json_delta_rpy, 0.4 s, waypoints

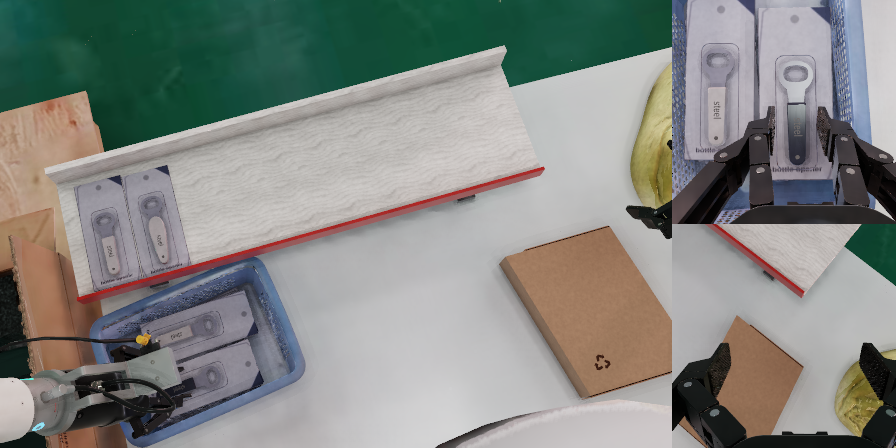R 432 -379 295, 41 34 -85, 63 -77 0, 97. L 374 262 75, 4 -46 -89, -100 -7 0, 34. Camera 226 73 1201, 27 -7 -96, -27 -96 0

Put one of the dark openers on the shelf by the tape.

{"right": {"position": {"x": -0.1, "y": -0.1, "z": 0.0}}, "left": {"position": {"x": -3.0, "y": 0.0, "z": -23.1}, "rotation": {"roll": 0.1, "pitch": 0.2, "yaw": 0.9}}}
